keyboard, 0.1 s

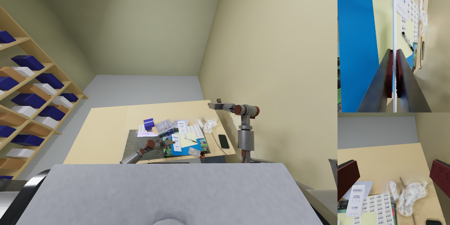R 403 634 564, -4 67 74, 100 3 2, 84. L 50 952 329, 78 52 34, 54 -84 6, 3. Base. Camera 1015, 0 80 60, 100 0 0

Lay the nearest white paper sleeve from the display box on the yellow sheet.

L> a2 f5 x3
